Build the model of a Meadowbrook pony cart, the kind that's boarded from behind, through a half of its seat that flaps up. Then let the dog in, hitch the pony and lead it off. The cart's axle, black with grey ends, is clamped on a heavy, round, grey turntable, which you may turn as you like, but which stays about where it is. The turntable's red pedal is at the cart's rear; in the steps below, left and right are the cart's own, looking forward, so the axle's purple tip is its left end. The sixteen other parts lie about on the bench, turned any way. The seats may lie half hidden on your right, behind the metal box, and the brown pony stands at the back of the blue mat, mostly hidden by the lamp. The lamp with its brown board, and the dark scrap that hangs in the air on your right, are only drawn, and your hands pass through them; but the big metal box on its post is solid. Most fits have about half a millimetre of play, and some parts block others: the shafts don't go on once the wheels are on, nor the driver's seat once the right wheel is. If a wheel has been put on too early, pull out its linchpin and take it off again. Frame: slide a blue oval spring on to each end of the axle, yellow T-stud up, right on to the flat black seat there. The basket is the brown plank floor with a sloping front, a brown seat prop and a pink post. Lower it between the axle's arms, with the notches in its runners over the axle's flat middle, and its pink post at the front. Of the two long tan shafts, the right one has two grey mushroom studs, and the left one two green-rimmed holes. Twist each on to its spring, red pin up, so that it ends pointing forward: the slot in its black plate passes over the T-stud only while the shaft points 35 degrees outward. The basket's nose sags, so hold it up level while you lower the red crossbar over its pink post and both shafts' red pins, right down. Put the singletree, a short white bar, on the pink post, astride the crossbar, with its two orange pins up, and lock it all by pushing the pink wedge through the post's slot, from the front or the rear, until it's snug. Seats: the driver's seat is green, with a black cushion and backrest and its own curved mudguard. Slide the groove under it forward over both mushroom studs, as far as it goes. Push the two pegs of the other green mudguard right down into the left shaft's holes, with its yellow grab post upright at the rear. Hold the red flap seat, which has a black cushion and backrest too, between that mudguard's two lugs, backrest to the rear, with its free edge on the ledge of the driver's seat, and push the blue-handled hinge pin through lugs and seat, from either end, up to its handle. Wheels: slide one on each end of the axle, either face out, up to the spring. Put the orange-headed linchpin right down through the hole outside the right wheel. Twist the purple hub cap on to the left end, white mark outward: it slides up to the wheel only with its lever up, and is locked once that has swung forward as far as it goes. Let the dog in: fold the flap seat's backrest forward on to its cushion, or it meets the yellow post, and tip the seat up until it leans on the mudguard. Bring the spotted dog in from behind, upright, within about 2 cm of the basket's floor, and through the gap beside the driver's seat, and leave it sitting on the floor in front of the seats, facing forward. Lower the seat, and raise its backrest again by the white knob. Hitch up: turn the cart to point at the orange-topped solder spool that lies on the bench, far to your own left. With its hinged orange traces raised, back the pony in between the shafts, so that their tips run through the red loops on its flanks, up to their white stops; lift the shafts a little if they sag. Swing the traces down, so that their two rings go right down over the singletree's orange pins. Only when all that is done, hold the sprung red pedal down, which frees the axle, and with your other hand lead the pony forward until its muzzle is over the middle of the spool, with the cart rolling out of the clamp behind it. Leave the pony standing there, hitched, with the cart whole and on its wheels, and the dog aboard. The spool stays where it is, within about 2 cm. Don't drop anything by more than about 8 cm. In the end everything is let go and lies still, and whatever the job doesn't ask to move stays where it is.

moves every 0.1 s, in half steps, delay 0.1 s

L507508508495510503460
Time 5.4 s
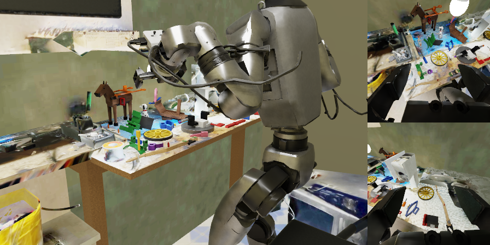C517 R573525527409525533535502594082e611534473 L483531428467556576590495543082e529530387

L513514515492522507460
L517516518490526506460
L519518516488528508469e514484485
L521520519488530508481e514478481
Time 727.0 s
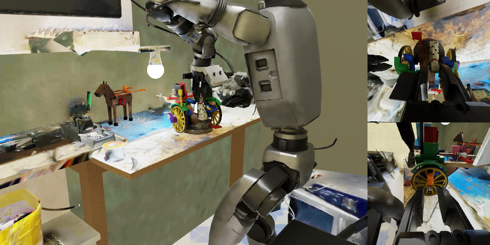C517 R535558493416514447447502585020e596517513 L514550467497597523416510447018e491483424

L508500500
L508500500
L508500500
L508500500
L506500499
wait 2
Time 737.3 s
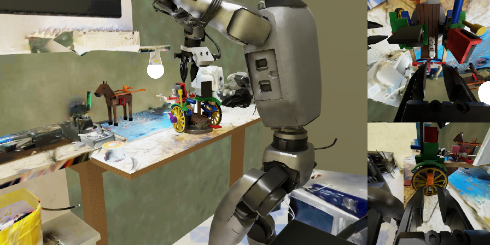C517 R535558493416514447447502585020e596517513 L506538485490598519414501449026e495477437

L502496502
L502496502
L502496502
L502496502
L502496502
L502496502
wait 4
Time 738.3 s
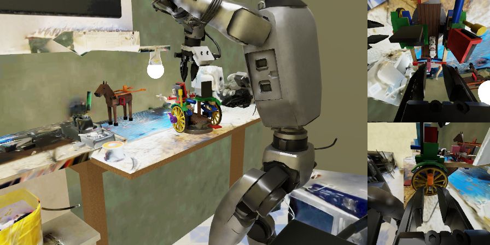C517 R535558493416514447447502585020e596517513 L506538485490598519414501449026e495477437

hold
L497488497503488495530
L493478492506476489530
L495478493506476489518
L500480490505476487500
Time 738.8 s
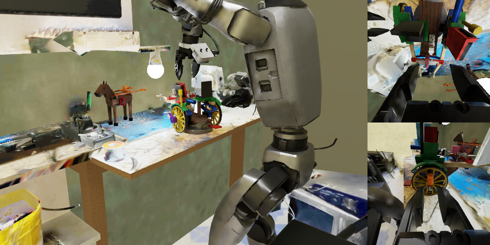C517 R535558493416514447447502585020e596517513 L504535485491597521419505442054e495476435

L500478490507472487500
L498480491506476489500
L500482492504474489500
L498482489503470484500
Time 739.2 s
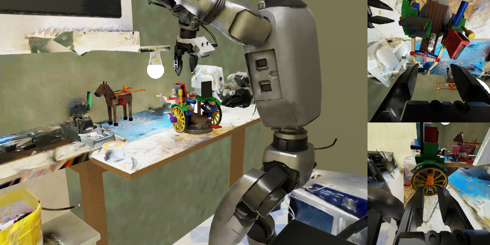C517 R535558493416514447447502585020e596517513 L503531483494597523430513429055e494475429

L494482489504462482500
L495486487504460482500
L497492487502462482500
L495498487500460482500
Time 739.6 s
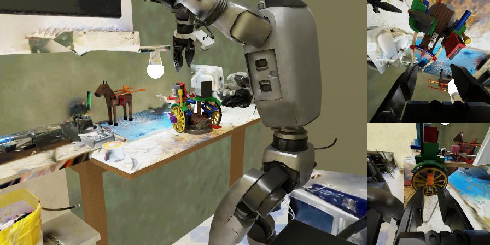C517 R535558493416514447447502585020e596517513 L502527482498597526448521417055e494474426

L495504487498460479500
L493504486496460479500
L493504484494462480500
L493506484492462480500
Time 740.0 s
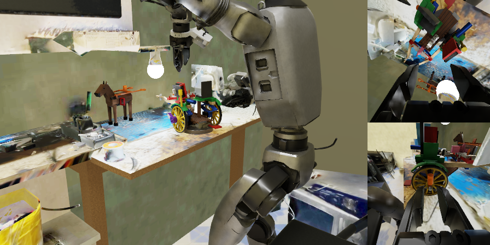C517 R535558493416514447447502585020e596517513 L501527480504597526474526407055e494475422

L493506486492462480500e494514490
L493506486492462478500e494514490
L494502489492462478500
L492500490492462478500
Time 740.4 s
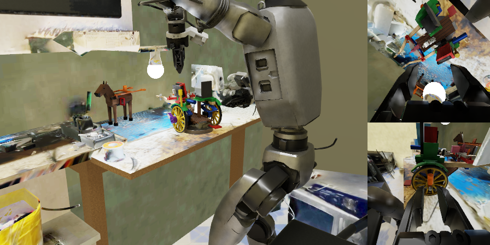C517 R535558493416514447447502585020e596517513 L499527477510597523499523403055e493477421

L492506488491462477500
L491510486491462476500
L494512489491476484500
L494514490491480486500
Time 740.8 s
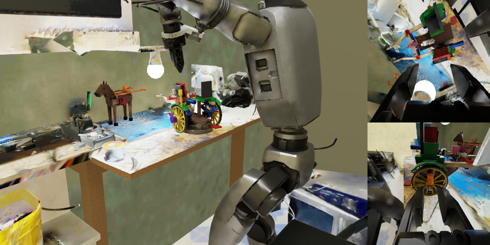C517 R535558493416514447447502585020e596517513 L498528476516596522520519404055e493477420

L496514491491480486500
L496516489491478484500
L498512491494484489500
L497514493494488490500
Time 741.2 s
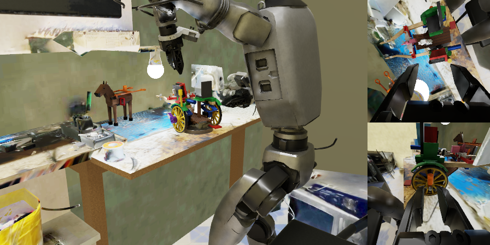C517 R535558493416514447447502585020e596517513 L497529475522595520533512406055e493478420

L495514493494488490500
L495514493494486490500
L497512493494488490500
L497512493494490490500
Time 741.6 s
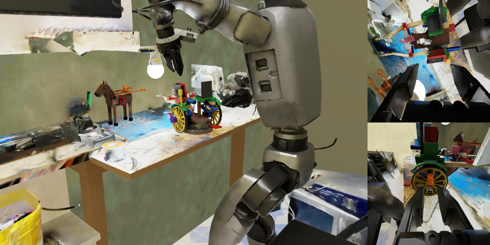C517 R535558493416514447447502585020e596517513 L497530474525595520539509408055e493479420

L497512493493490492500
L499510494495492495500
L499510494495492495500
L499512494495492493500
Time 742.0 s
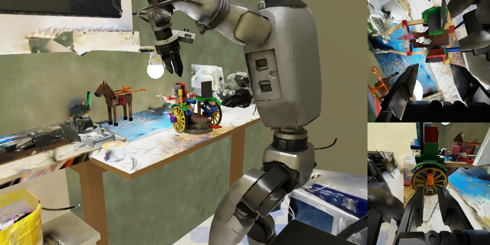C517 R535558493416514447447502585020e596517513 L496531473528594519544505410055e492479420

L497512493493492492500
L497512493494490490500
L497512493495490493500
L499512494495490493500
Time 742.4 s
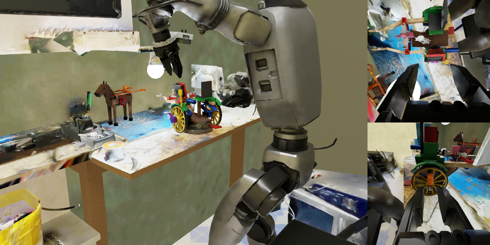C517 R535558493416514447447502585020e596517513 L496532473530593519548502413055e492480420

L497512493493490492500
L497510493495492493500
L499508496497496495500
L501506496
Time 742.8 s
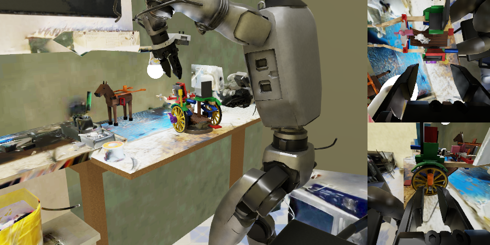C517 R535558493416514447447502585020e596517513 L495533472533593519553499415055e492480420

L500506498
L500506498
L501506496
L503506497
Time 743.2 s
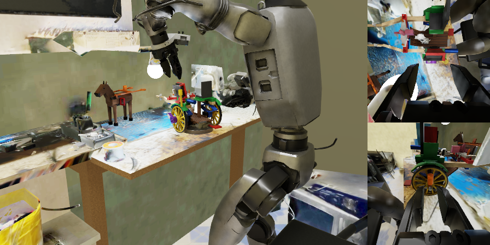C517 R535558493416514447447502585020e596517513 L495533472533592519553499415055e492480420

L503506497
L503506497
L503506497
L503506497
L503506497
L502506498
L502504498
hold
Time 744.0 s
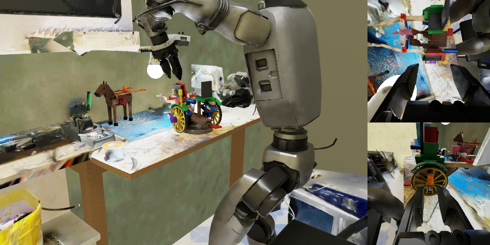C517 R535558493416514447447502585020e596517513 L495534472534592519553498415055e492481420

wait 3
L502506500
L502510500
L502512502
L502510502500500498500
L503510503
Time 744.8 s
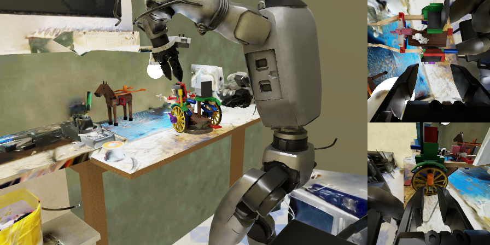C517 R535558493416514447447502585020e596517513 L496536472534592518553497415055e492481420

L502506502
L500504502
L502506502
L502508502
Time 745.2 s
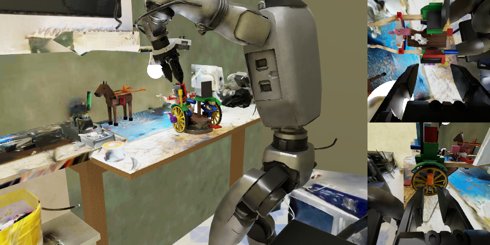C517 R535558493416514447447502585020e596517513 L496537472535592518553497415055e491482421

L502508502
L502506502
L502506502
L502506502
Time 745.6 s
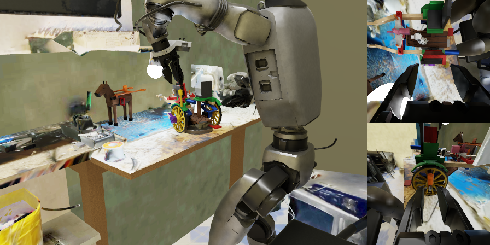C517 R535558493416514447447502585020e596517513 L496538472535592518553497415055e491482421

L502506500
L504506501
L504508501
L502508502
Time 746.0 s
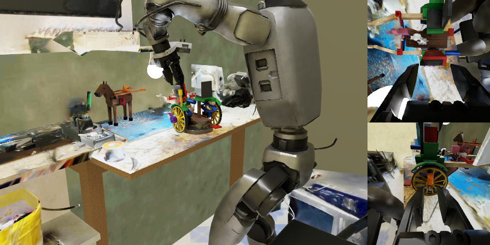C517 R535558493416514447447502585020e596517513 L497539472535592518553497415055e491483421

L502506502
hold
hold
hold
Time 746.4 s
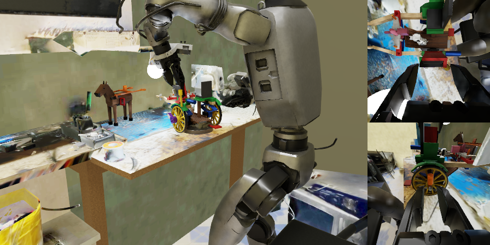C517 R535558493416514447447502585020e596517513 L497540472535592518553497415055e491483421

hold
L500500500500500500495
L500500500500500500495
L500500500500500500495
L500500500500500500495
L500500500500500500495
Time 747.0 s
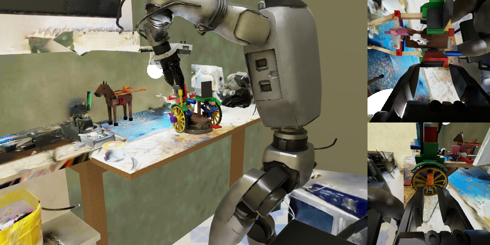C517 R535558493416514447447502585020e596517513 L497540472535592518553497415048e491483421

L500500500500500500495
L500500500500500500495
L500500500498500500495
L500500500498500500495
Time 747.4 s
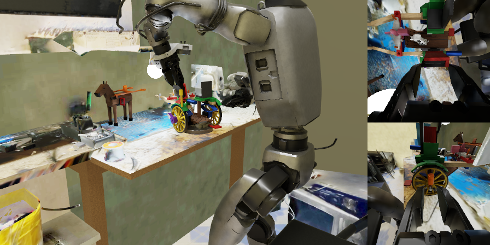C517 R535558493416514447447502585020e596517513 L497540473535592518553497415045e491483422

L498500500500498500509
hold
hold
hold
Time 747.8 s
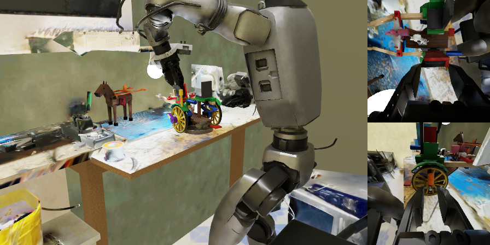C517 R535558493416514447447502585020e596517513 L497540473535592518553497415045e491483422

L511500506
L520498512
L518496512
L521496515
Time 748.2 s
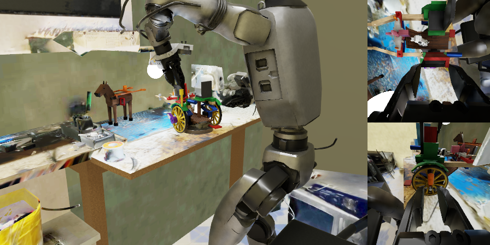C517 R535558493416514447447502585020e596517513 L498540473534592518554497416046e491483422

L525498516
L521498515
L520500512
L522502513
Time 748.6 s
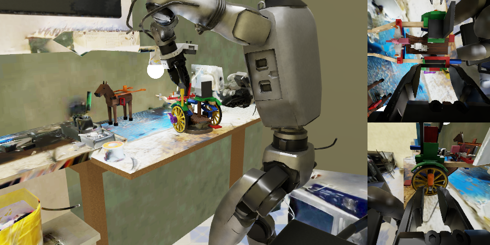C517 R535558493416514447447502585020e596517513 L502540476534592518554497416046e491482425

L520502512
L520504512
L518506512
L516506510
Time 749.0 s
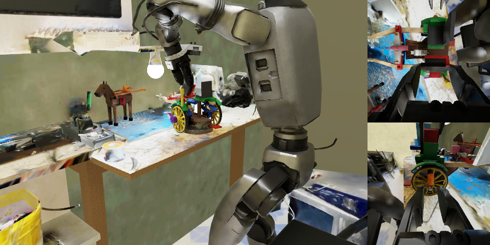C517 R535558493416514447447502585020e596517513 L505541478534592518554497416046e491482427

L515506507
L513506507
L513508507
L511508506
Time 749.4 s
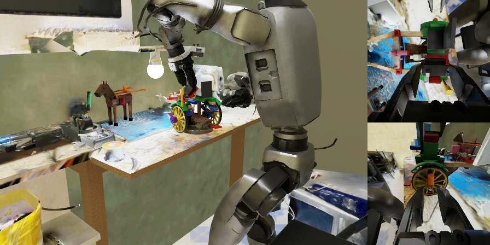C517 R535558493416514447447502585020e596517513 L507543479534592518554497416046e491482429

L509506506
L509506504
L509504504
L507504504
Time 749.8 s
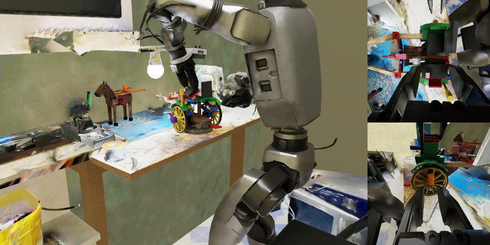C517 R535558493416514447447502585020e596517513 L508544480534592518554497416046e491483430

L505504503
L505504503
L507504504
L507506504
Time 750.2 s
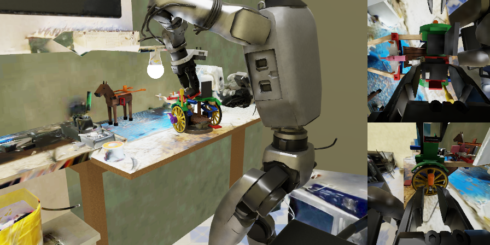C517 R535558493416514447447502585020e596517513 L509545480534592518554497416046e491483431

L507506504
L506506501
L506504501
L505504503
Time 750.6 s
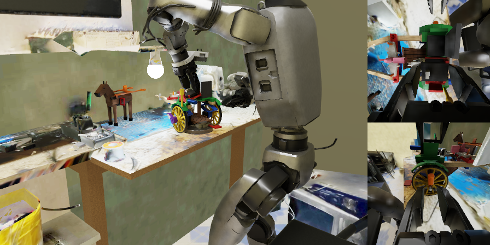C517 R535558493416514447447502585020e596517513 L510546481534592518554497416046e491484432

L505506503
L505504503
L504502501
hold
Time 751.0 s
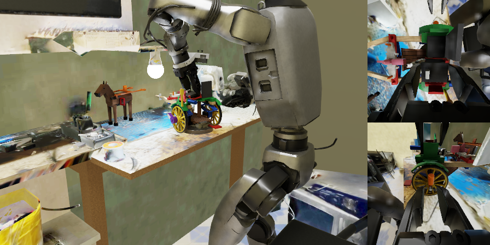C517 R535558493416514447447502585020e596517513 L510547481534592518554497416046e491484432

hold
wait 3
L502498500500502500514
L502498502500502500508
hold
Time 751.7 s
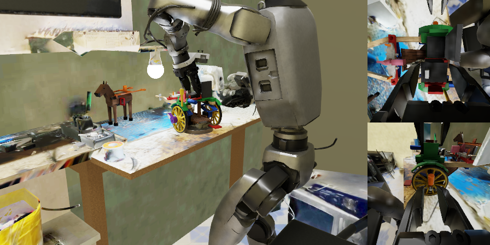C517 R535558493416514447447502585020e596517513 L511547481535592518553496415056e491484432

hold
hold
hold
hold
L494488499
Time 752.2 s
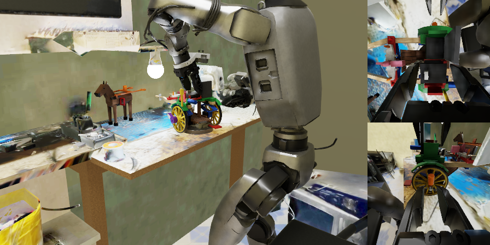C517 R535558493416514447447502585020e596517513 L511547481535592518553496415054e491484432

L493476494
L490468492502498502500
L492468490
L495480493
